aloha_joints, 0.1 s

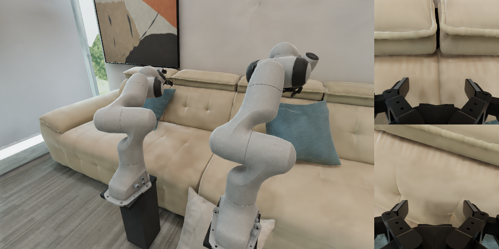R joints -4 40 -12 -71 37 135 -98, 839 -378 302, 53 21 -82, 36 -93 -1, 85. L joints 23 66 -1 -40 -49 153 15, 904 581 270, 85 -4 -53, -4 -100 0, 85. Camera -513 -274 659, 82 38 -44, 42 -91 0
[0.399, 1.156, -0.024, -0.706, -0.852, 2.676, 0.264, 1.00, -0.069, 0.691, -0.201, -1.241, 0.643, 2.357, -1.711, 1.00]

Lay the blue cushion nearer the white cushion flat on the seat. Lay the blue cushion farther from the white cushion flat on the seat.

[0.409, 1.153, -0.031, -0.713, -0.856, 2.674, 0.278, 1.00, -0.069, 0.678, -0.197, -1.272, 0.652, 2.373, -1.726, 1.00]
